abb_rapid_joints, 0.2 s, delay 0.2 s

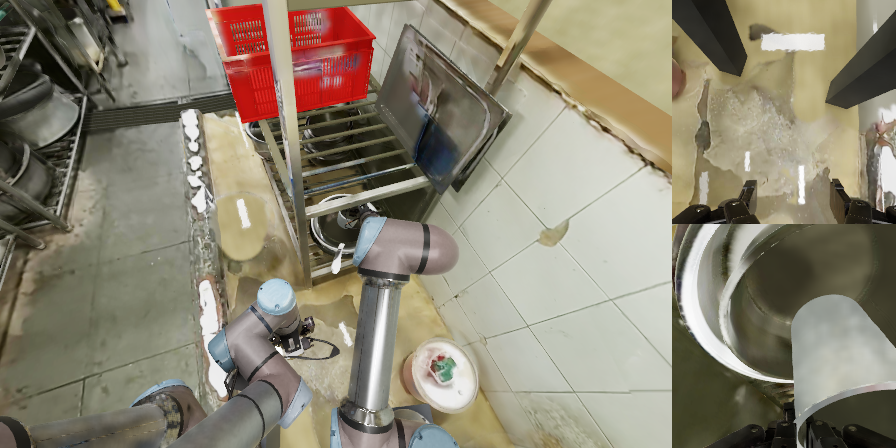R joints 77 -26 93 -205 -80 0, 819 -223 438, 75 0 -66, 8 99 10, 8. L joints 42 -95 146 -136 -97 -64, 270 71 566, -13 -2 -99, -29 96 1, 62. Camera 133 -9 1432, 53 -8 -85, -8 -100 4
T_ROB_R: MoveAbsJ [76.7,-25.7,92.6,-204.5,-79.8,-0.2], vmax, fine, tool0;
T_ROB_R: g_MoveTo 8.0;
T_ROB_L: MoveAbsJ [41.6,-95.2,145.7,-136.1,-96.9,-64.1], vmax, fine, tool0;
T_ROB_L: g_MoveTo 61.9;

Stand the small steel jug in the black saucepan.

T_ROB_R: MoveAbsJ [78.1,-23.5,88.0,-197.2,-82.6,-1.1], vmax, fine, tool0;
T_ROB_R: g_MoveTo 0.0;
T_ROB_L: g_MoveTo 62.2;
